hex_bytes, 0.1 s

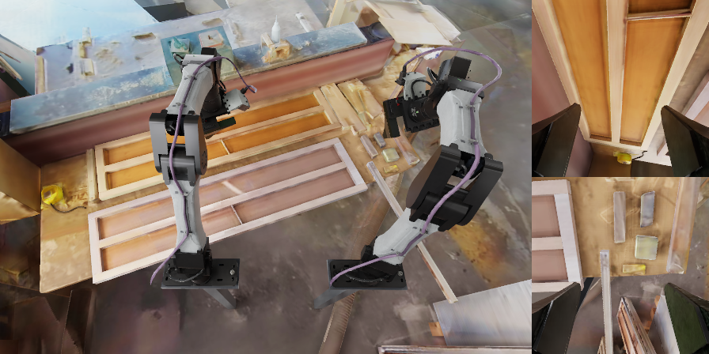R 387 675 529, -17 85 49, 95 1 30, 86. L -193 729 593, -3 99 14, 36 14 -92, 83. Camera 856, 0 88 48, 100 0 0

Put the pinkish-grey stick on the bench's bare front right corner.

8008008008008008000027F380D7D680D7FC80F001
